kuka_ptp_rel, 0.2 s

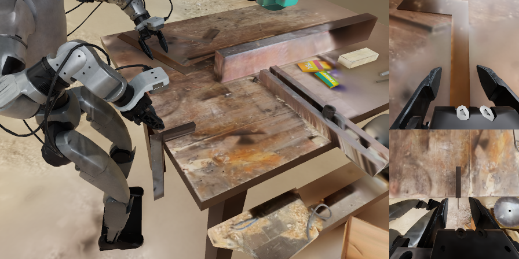R joints -13 -60 -16 -20 44 81 26, 278 -271 70, 54 19 -82, 32 -95 -1, 38. L joints -29 66 -28 -17 -44 49 -27, 295 142 11, 40 -49 -77, -78 -63 -1, 61. Camera 296 -749 497, 10 71 -70, 99 -13 1

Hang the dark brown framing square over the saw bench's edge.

R: GRIP(39.1)
L: PTP_REL {A1 0.00, A2 -0.22, A3 -0.22, A4 0.45, A5 0.38, A6 -0.58, A7 -0.19}
L: GRIP(62.5)
